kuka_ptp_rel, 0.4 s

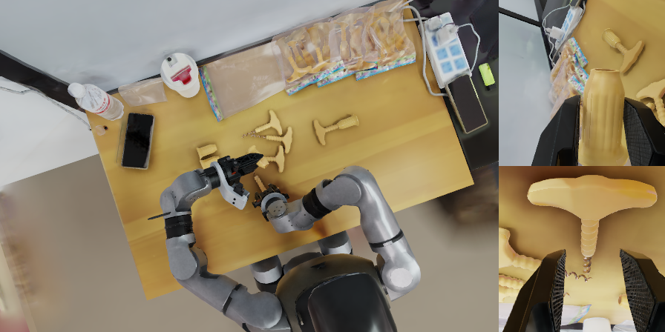R joints -106 -12 114 -15 -19 26 54, 232 46 44, 40 8 -91, -21 98 0, 33. L joints -68 55 -58 38 -23 -67 -51, 304 43 194, 5 -94 -35, -42 30 -86, 24. Camera 271 85 978, 4 -2 -100, -33 -94 1

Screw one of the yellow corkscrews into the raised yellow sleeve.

R: PTP_REL {A1 4.24, A2 3.41, A3 3.40, A4 8.55, A5 -1.51, A6 -3.79, A7 -4.02}
R: GRIP(31.5)
L: GRIP(0.0)
